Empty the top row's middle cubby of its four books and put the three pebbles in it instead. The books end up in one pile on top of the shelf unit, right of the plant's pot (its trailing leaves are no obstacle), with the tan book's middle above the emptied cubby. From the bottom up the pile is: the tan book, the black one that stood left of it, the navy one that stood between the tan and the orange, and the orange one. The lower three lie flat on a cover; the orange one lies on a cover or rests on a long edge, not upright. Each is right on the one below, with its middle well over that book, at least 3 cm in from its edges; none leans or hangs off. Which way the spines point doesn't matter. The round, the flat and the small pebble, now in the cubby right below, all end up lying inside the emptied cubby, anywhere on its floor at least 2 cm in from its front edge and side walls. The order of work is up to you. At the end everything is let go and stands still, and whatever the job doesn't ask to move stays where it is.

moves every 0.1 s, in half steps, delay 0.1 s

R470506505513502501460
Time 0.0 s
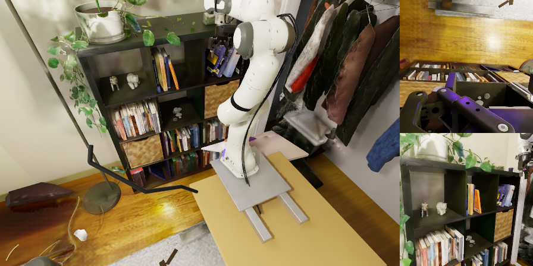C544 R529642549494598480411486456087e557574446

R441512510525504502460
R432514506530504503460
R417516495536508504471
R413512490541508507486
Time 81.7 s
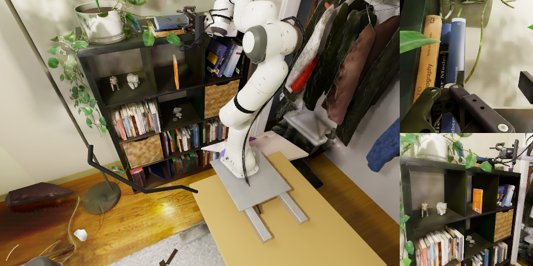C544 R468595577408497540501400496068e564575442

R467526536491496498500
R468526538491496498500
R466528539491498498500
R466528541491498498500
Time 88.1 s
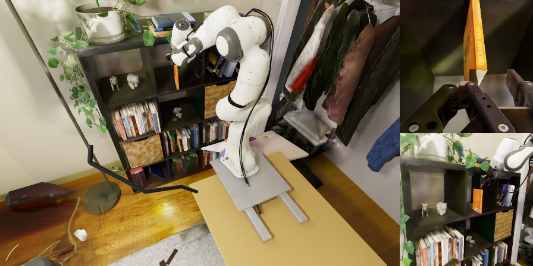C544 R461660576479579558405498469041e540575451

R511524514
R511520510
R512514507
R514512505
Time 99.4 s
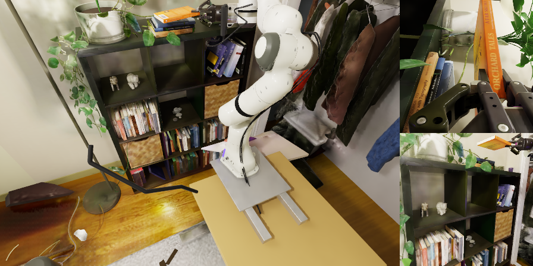C544 R490584557401503515497400496018e574579429

R470522589494512508490
R468522600495512505490
R471516587497508503490
R466520592498506499490
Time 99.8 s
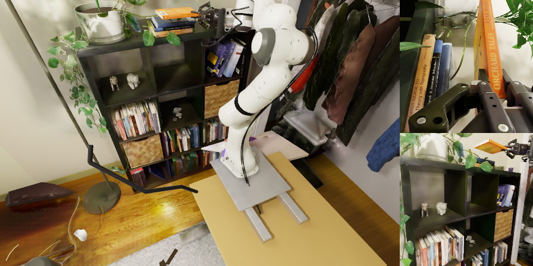C544 R489588567403496522504400499018e571577436

R463524597499506496490
R463520589499504494490
R463532577
R462540566
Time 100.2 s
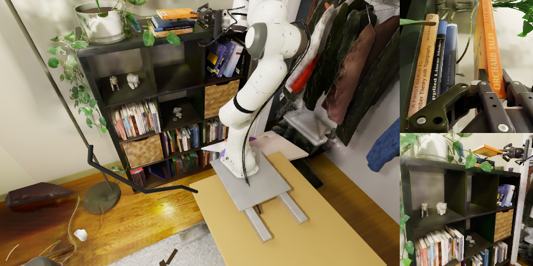C544 R487592578404497527503400499018e567576443

R466546549
R471548534499496496490
R476542520499496496490
R478534511499494496490
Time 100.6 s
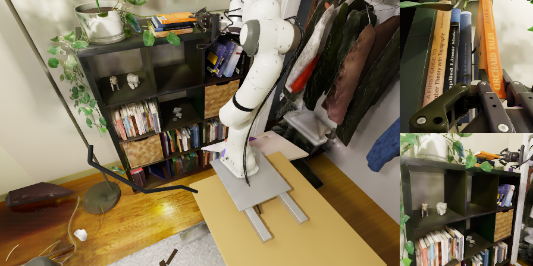C544 R485600584404500528500400499018e563575449

R481520507
R481520507498494499490
R481520507498494499540
R481520507498494499540
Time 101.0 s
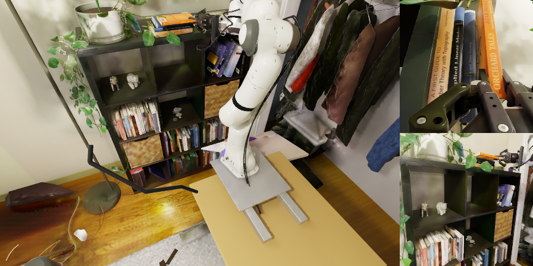C544 R485600584404499528500400498018e563575450

R481520507496494499540
R481518505496494499532
R481520505496494499520
R479520505495494497508
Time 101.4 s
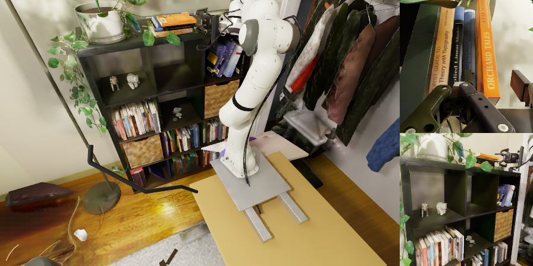C544 R485600584404499529500400498060e563575450

R479520505495494497500
R479520505495494497500
R479520505495494497500
R479520505495494497500
R481520505497494497500
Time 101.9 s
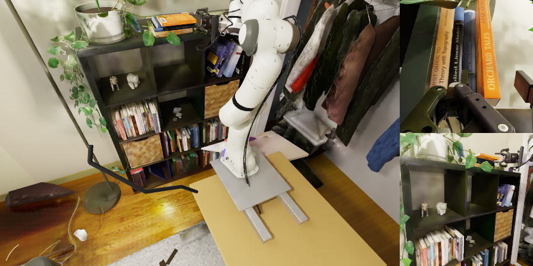C544 R485601584404499528500400498060e563575451

R485516508
R492508508
R510500481
R524498455
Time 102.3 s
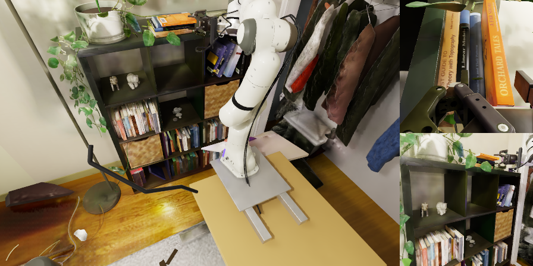C544 R483603584404500526500400499060e562575452

R526496428
R529496403
R499486400500504498500
R469478404500508498500
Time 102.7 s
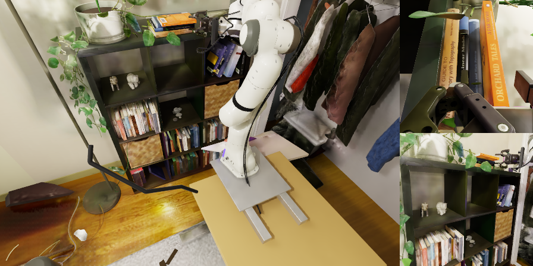C544 R485602578403499526501400499060e565575447

R453476421499508496500
R436458437498518499500
R428442455496526501500
R437452486496524501500
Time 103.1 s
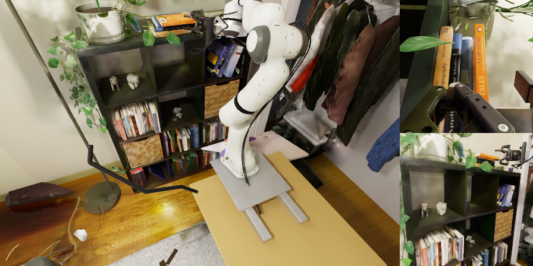C544 R477598571405499531500400498060e568576439

R450466508496516501500
R473484533496508501500
R484492555496506501500
R485498565496504499500
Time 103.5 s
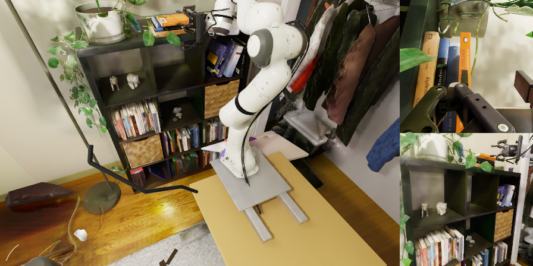C544 R468593571407499537501400498060e566576438

R481500566
R481500560
R486498544
R488496538
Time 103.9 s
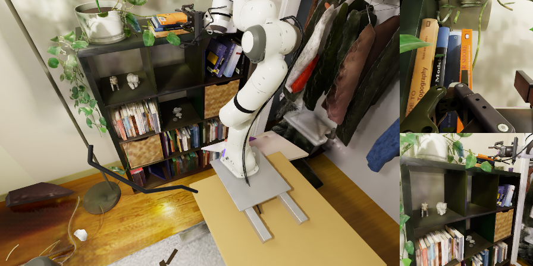C544 R466593578407500538500400499060e563575443

R491494531
R492492529
R492494529
R493494530
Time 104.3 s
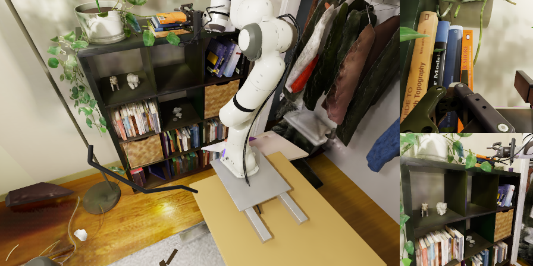C544 R465593580407500538500400499060e561574446

R491496531
R494496526
R494496520
R497496515
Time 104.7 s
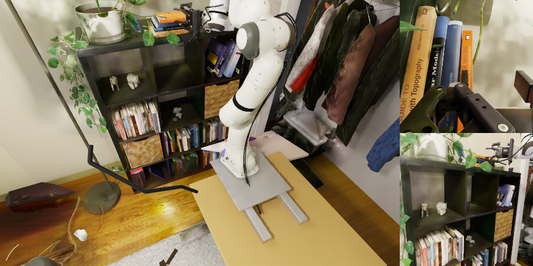C544 R464593583407500538500400499060e559574448

R499494513
R500494510
R500494510
R500494510
R500494510
R500494510
R500496508
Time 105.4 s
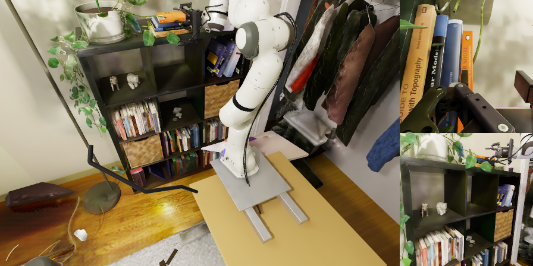C544 R464593583408500538500400499060e559574448

R499496506
R499498504
hold
hold
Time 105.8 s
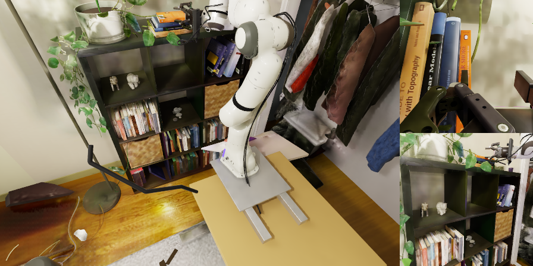C544 R464593584408500538500400500060e559574449

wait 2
R510500471503496487500
R522502444506490474500
R524500437508490471500
R539506419509488467481
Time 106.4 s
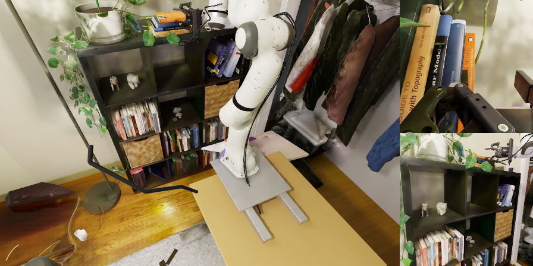C544 R464594582407507535492400498060e560574447

R550520408512486462481
R544528418509488467482
R546548415508488465500
R545566413510486463500
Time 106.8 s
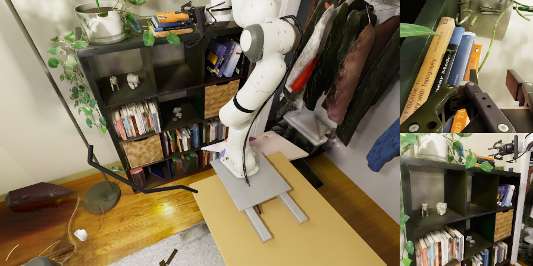C544 R469595575407519530478403493040e563575442

R539566423508486465500
R540574425510486463500
R540582427509486461500
R536572434508488465500
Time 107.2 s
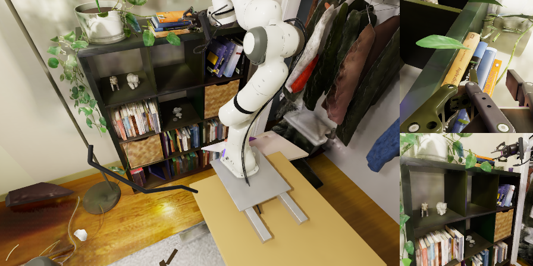C544 R473604568409534525462408486040e565576438

R535580440510486463500
R537588446511486460500
R534582453510486463500
R532588460512486462500
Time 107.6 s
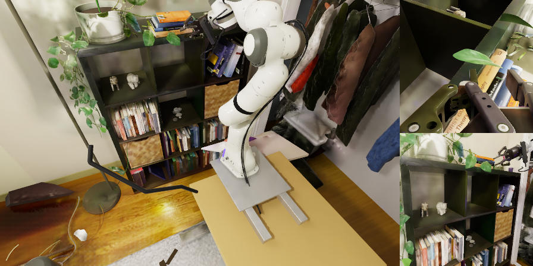C544 R476614564414546521450415482040e565576436

R529594466514484462500
R529594473514484462500
R526602481514482462500
R526608490515482459500
